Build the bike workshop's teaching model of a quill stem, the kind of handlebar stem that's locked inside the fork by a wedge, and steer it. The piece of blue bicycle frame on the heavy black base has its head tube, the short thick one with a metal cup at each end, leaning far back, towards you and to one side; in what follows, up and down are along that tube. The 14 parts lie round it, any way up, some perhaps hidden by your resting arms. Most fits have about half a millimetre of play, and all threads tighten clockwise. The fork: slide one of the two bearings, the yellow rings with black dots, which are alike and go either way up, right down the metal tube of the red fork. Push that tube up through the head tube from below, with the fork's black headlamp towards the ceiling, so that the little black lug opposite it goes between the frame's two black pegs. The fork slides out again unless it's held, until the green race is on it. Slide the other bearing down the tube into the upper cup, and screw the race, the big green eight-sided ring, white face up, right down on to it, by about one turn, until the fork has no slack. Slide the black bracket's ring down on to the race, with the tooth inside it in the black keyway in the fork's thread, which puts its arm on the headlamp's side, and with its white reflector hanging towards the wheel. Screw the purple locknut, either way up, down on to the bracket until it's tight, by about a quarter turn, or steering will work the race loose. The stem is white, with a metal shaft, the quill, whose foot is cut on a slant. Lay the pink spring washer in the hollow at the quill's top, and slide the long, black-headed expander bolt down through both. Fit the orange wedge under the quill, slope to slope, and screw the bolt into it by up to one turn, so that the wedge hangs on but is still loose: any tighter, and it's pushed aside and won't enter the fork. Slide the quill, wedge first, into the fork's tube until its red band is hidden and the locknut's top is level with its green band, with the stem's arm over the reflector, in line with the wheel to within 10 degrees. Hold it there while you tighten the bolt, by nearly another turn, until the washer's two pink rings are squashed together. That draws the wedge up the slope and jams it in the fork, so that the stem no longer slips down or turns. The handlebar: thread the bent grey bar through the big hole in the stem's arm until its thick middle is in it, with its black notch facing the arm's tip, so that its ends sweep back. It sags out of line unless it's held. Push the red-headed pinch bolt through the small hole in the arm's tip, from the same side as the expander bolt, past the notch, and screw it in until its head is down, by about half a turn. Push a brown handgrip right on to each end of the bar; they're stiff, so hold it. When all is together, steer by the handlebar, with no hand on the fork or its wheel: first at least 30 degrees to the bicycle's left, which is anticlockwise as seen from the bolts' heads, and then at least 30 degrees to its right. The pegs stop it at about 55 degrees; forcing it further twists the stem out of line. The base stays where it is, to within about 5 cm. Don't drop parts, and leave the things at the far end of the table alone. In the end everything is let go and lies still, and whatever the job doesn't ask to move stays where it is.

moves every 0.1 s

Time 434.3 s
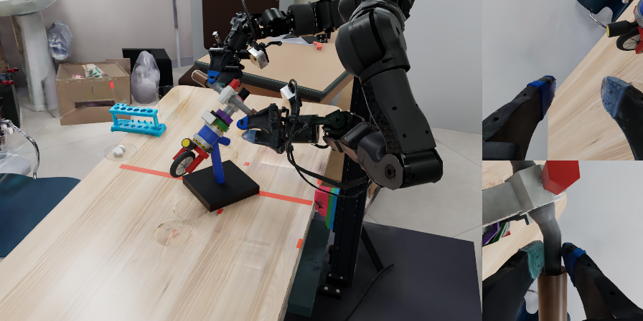C533 R485621516467540414471410469015e553598574 L498628478404515523524586545039e567611419

R503500495507494504490
R504500494508493504490
R503500494508493505490
R504501494508493505490
R504501494508492505490
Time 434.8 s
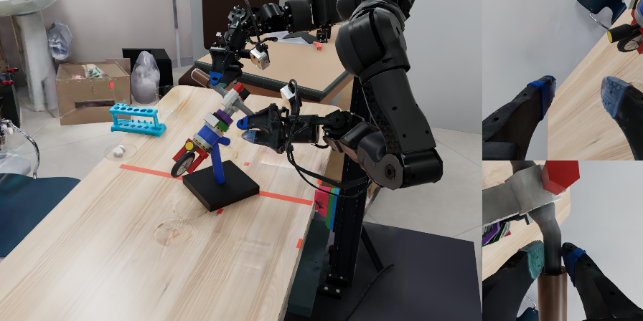C533 R487621514474548416482412455015e551595574 L498628478404515523524586545039e567611419

R505501494508492505490
R503501496505495503490
R501501498503498501490
hold
hold
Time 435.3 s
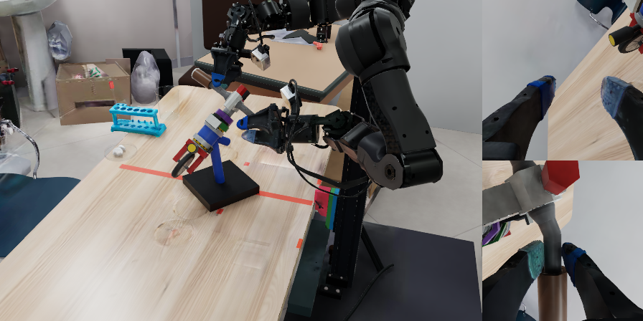C533 R488621512477552418488415449015e550594574 L498628478404515523524586545039e567611419

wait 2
R498501504495505497490
R495500508490510493490
R493501511487513492490
R493501513487514492490
R493502513487514492490
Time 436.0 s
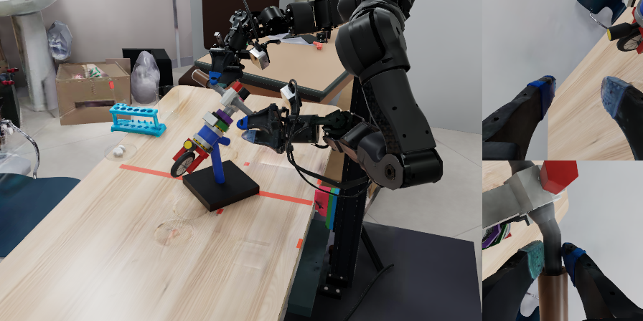C533 R486621515470542415474410465015e553597574 L498628478404515523524586545039e567611419

R494502513487514492490
R495503513487514492490
R495503513487513492490
R496504513487513492490
R496505513487513492490
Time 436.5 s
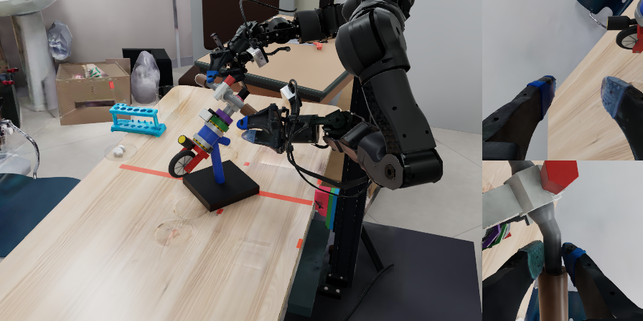C533 R483621521454527415455411496015e559602574 L498628478404515523524586545039e567611419

R497505513487513492490
R498506513487513491490
R499507512488513492490
R500507512488513492490
R500508513488513492490
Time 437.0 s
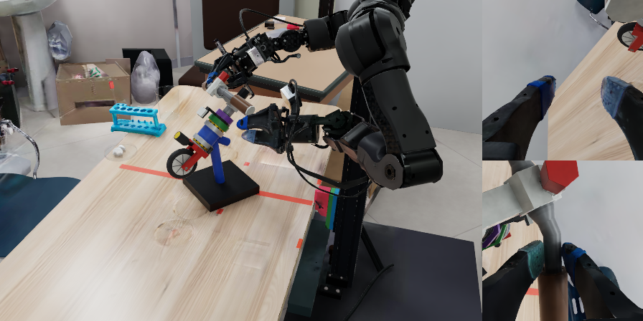C533 R482624526440516422445421526015e565606574 L498628478404515523524586545039e567611419

R501508512488513492490
R502509512488513492490
R503509511488513492490
R502506507493508495490
R502505506494507496490
